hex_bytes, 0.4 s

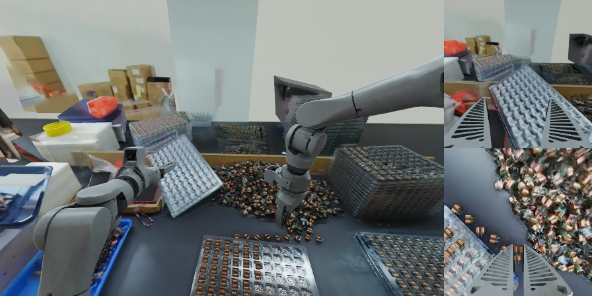R 220 552 421, 0 100 0, 77 0 64, 17. L -243 397 566, 0 34 94, 100 0 0, 119. Base. Camera 600, 0 50 87, 100 -1 0

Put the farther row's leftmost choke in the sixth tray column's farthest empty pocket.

7275DB6EE8037EB5FDE1280080080080080080002C800800800
